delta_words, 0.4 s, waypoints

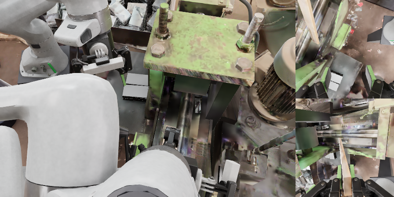R 45 518 149, 16 89 42, -21 45 -87, 17. L -104 566 354, 11 94 -33, -95 0 -31, 74. Camera 974, 0 87 49, 100 0 0

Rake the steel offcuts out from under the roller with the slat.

R left 20 up 3 near 30 tipaway 3 ccw 3 tipleft 1 close 16 L right 0 tipaway 0 open 1
